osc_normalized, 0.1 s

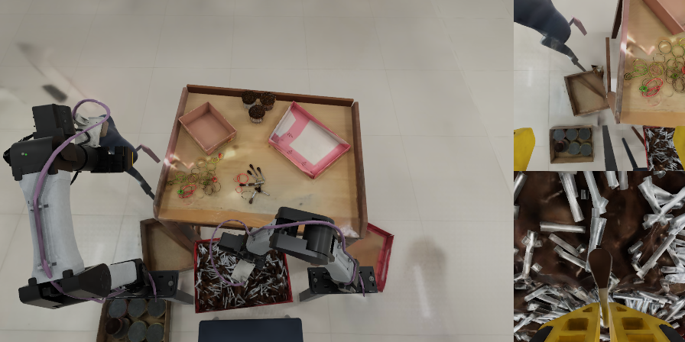R 88 -27 -102, 0 0 -100, 47 88 0, 5. L 272 346 306, 47 -3 -88, -1 -100 2, 94. Camera -107 -20 970, 46 -3 -89, -2 -100 2

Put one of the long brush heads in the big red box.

[0.000, 0.000, 0.000, 0.000, 0.000, 0.000, 1.00, 0.000, 0.000, 0.000, 0.000, 0.000, 0.000, -1.00]
